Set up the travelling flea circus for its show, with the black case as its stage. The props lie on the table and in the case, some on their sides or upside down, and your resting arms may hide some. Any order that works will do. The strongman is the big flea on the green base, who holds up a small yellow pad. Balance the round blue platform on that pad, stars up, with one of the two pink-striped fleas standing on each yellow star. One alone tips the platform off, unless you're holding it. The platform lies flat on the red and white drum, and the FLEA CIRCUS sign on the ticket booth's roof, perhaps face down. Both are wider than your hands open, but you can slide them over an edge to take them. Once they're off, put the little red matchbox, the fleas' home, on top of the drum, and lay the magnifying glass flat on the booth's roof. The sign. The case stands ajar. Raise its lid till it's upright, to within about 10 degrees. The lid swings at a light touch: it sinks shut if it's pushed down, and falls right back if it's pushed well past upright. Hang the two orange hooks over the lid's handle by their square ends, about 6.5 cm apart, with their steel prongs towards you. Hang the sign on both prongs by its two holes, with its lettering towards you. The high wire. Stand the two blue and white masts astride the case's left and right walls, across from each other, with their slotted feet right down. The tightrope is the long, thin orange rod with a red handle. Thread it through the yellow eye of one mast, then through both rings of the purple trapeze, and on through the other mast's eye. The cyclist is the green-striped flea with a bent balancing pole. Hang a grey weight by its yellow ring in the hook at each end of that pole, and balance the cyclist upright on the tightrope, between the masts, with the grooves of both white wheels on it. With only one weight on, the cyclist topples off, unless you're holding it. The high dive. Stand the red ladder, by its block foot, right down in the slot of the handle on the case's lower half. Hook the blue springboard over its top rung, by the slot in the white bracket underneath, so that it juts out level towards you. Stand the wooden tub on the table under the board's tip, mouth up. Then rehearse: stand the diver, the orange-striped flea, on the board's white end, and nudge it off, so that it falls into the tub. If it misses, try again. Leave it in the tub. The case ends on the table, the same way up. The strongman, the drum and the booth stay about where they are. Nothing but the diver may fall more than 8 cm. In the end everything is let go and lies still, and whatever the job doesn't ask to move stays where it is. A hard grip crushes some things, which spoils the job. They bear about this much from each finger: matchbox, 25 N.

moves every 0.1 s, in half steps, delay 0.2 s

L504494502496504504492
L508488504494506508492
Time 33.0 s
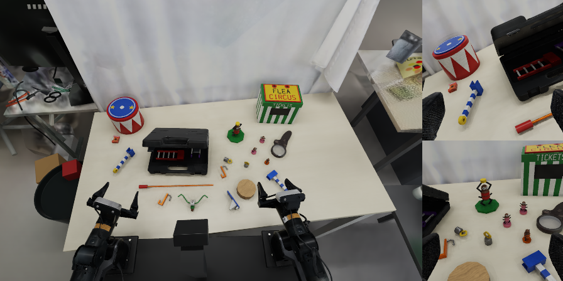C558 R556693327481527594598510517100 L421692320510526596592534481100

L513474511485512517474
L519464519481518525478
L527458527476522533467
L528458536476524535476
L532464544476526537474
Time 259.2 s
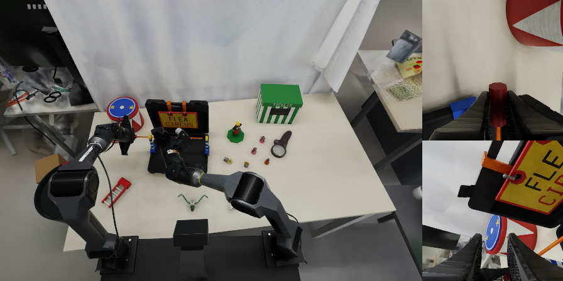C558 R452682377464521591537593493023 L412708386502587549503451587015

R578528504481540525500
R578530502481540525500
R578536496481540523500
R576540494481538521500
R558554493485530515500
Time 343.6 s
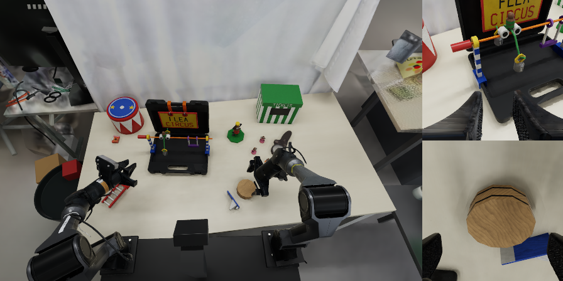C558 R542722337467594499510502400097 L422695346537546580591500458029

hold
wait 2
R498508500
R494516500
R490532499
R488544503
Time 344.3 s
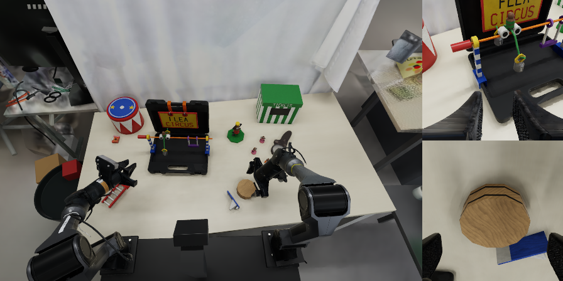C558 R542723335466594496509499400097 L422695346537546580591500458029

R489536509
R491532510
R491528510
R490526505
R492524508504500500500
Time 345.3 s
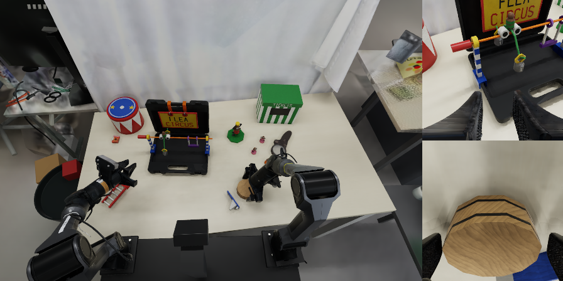C558 R538735334465594495508497400097 L422695346537546580591500458029

R498512506
R500506506
R500502506
R500502506
R500502506504498498473
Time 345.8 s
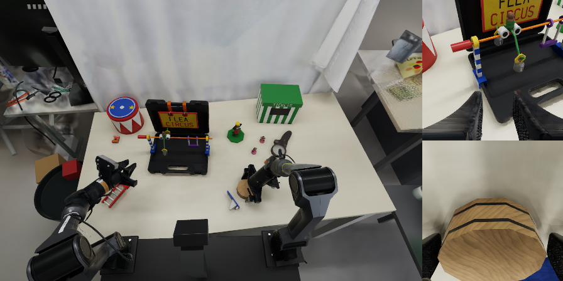C558 R538737334465594495508497400097 L422695346537546580591500458029

R500502506504498498473
R500502504504498498485
R500502504502498498490
R500502502502500500491
R500500502502500500491
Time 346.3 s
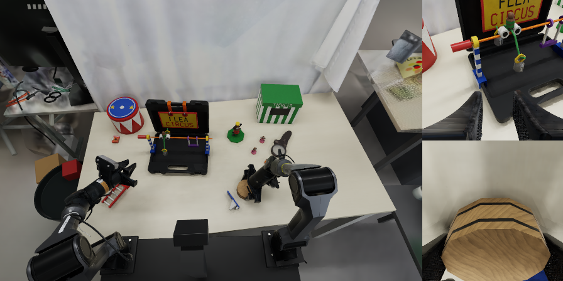C558 R537737335465594495508498400080 L422695346537546580591500458029

hold
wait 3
R502494502 L491492510502496502509
R502486502 L483484519506490502509
R502466502 L462466538512476505526
R502446502 L445452553516466505522
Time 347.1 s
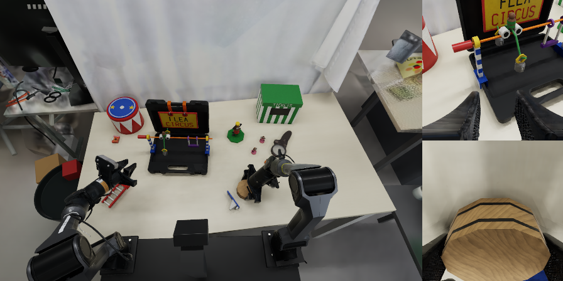C558 R537737335465594496509499400080 L422695347536546581591501459035

R500432500 L433440560518458503534
R500428500 L427434558518454501525
R502438504504494496490 L431438548512452495527
R506448508508490494490 L434442541508452492516
R509468519519482489490 L444452529503454486509
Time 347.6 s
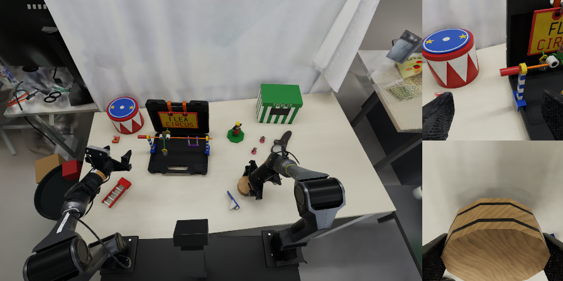C558 R537727335465594498508501400080 L410686358513539591599505484086

R510482529527474485490 L453458522499456480500
R510490539535470484490 L471470512493460474500
R511492549541466484490 L486478505490464471500
R509492549541466484490 L508490496484472467500
R508492544539464482490 L526496491482480463500
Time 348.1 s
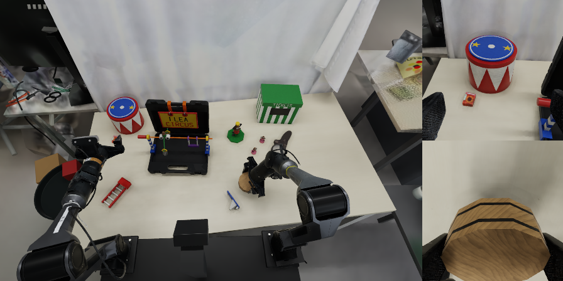C558 R538724339472596506523513403080 L400679364488541591598493516099

R506488542539464482490 L547500486480488459500
R504484542539464482490 L563502483478494459500
R500480542539464484490 L579500480478504459500
R496478542539464484490 L587498477478508459500
R496482532529474488490 L565494483485508473500
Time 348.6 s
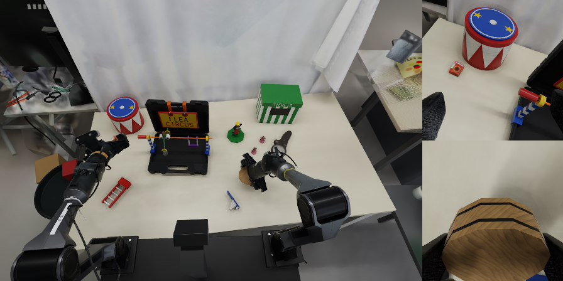C558 R539723347478595524547531418080 L407680362490558581590471532099

R494480530527476489490 L567490482487510473500
R492476530529474490490 L571486480487512473500
R493478528527476489490 L567486480489512475500
R490474530529476490490 L571482476489516475500
R488472531529474488490 L577478474489518475500
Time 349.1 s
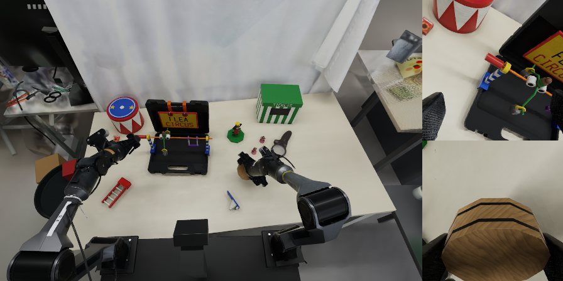C558 R538722352480591537564541434080 L422681359509569572584456532099

R488472529529476490490 L574476474491518477500
R487470527529476490490 L576474470491520475500
R485468527531474490490 L578472468491522475500
R485468525529474490490 L574470468493520476500
R481464527531474490490 L576468466495522474500
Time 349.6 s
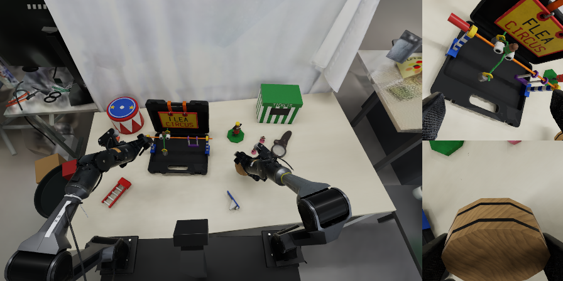C558 R535719356479586547576545452080 L437679354529572563578444529099

R479462527533472490490 L578468464498524472500
R481464523530476492490 L566472467499522476500
R477460523533474490490 L568472466499522474500
R473458523533472490490 L574472462500524470500
R475460519528476492490 L562478467499520474500
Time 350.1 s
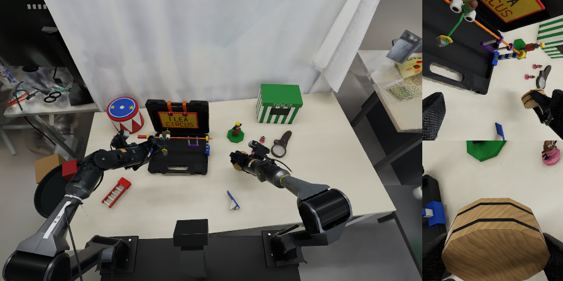C558 R532715360475578557585546474080 L452675348550568554569431522099

R473458517530474492490 L566482463497522474500
R469456516534472492490 L570482460498524470500
R471458514530476494490 L560488463497520476500
R467454512532474492490 L564488461495522474500
R463450510534472492490 L570490460496524472500
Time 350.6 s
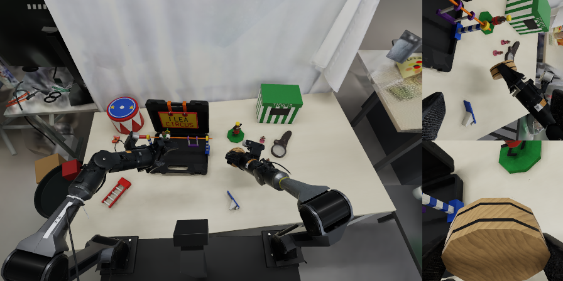C558 R526710362469570565590543496080 L465669342570556545556418514099

R470456508530476494490 L558494465495520476500
R466450508532476496490 L550496471495518480500
R458446504536470494490 L541496474497516484500
R450440499542466492490 L529500480497512490500
R448434495544464492490 L517502483498508494500
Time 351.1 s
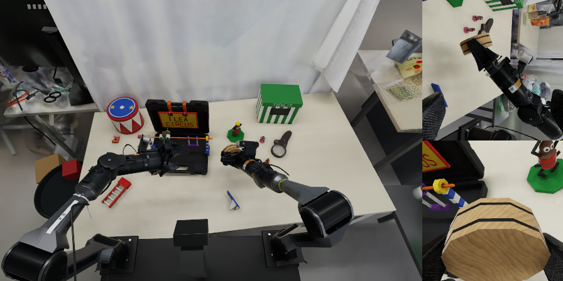C558 R520705363461560570591537519080 L477666337583543535543410510099

R446432491546464492490 L507506488
R445432487546464494490 L505506490
R445432481546464494490 L505506490
R445432475546464496490 L503508490
R446430469546464496490 L502506492
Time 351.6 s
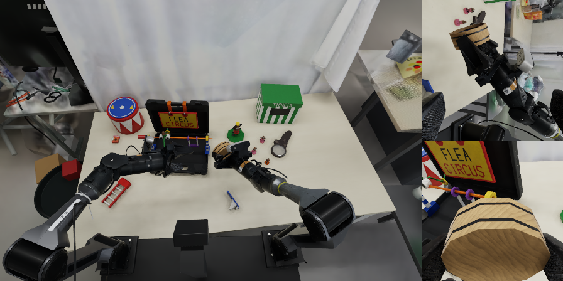C558 R510696362447544573585523548080 L479666336586540533539408509099

R446430465548466499490 L502504496
R446430459548466501490
R448430455548466501490
R451430451548466503490
R455434449544468502490
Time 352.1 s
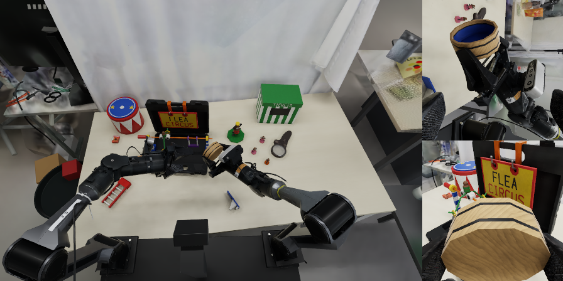C558 R500687355431526568571504571080 L480667335586540531539409509099

R466446460534476504490
R474452465528480505490
R478456467526482505490
R480458467524484505490
R482460471522486505490
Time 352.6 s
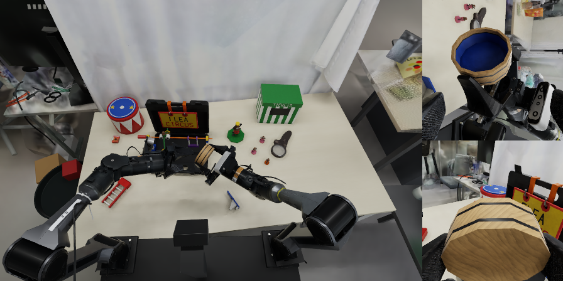C558 R492679347420512558557488581080 L480667335586540531540409509099

R485464475520488505490
R491470483514492505490
R493472484514492505490
R493472484514492505490
R491470481514490505490
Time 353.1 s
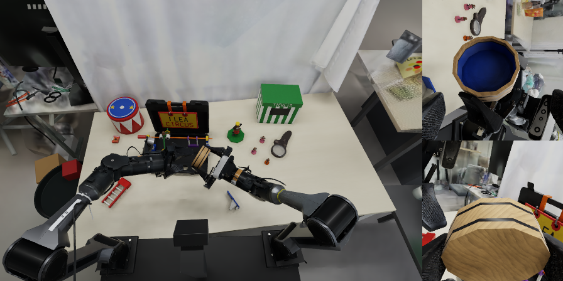C558 R489675343416506553552480583080 L480667335586540531539409509099

R489470479514490505490
R491472483512492505490
R495476488510494505490
R496478492508496504490
R498478494508498504490
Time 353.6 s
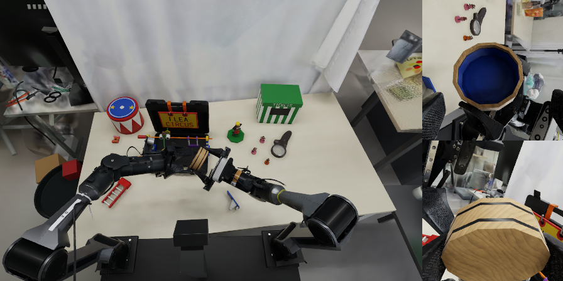C558 R488674341413503550548476585080 L480667335586540531539409509099

R498480494506498504490
R498480494506498504490
R500482498504498504490
R498488498
R500494500
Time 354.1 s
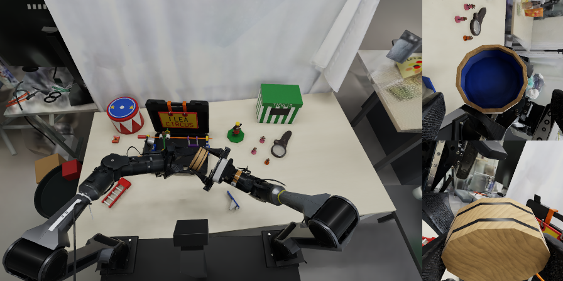C558 R488672340413501549547475584080 L480667335586540531539409509099

R500496502
R500496502
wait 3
L506504500
L514508503
L526514509500496500500
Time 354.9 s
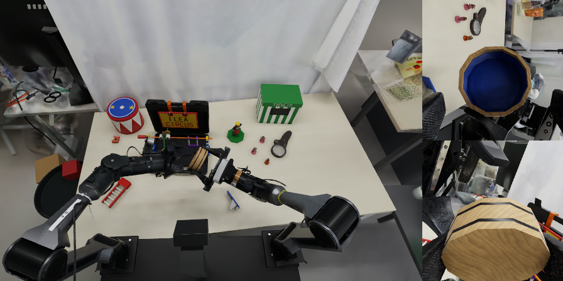C558 R487672339413500548547474585080 L480667335586540531539409509099

L529518516500494500500
L523516517500492500500
L519514517502494500500
L517510515
L515508515
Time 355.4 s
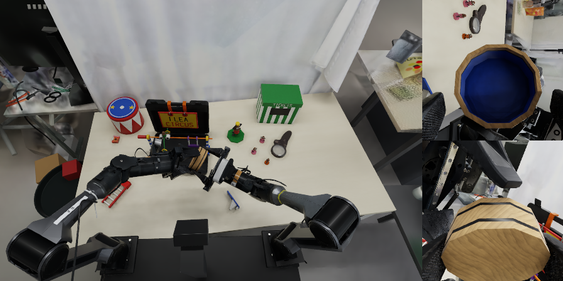C558 R487671340413500548547475585080 L485670336586540531539408510099

L509506513
L509502513
L511502513
L513502513
L509498513
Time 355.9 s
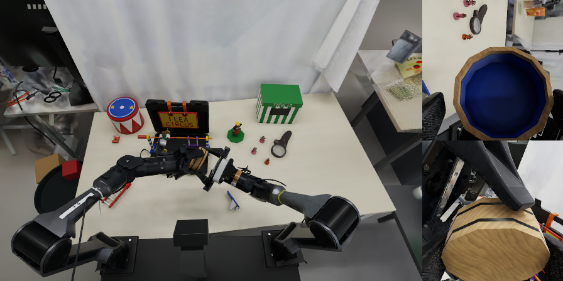C558 R487671340413500548547475585080 L488672337586540531539409510099

L505494512
L505492512
L503490512
L501490512
L499490510
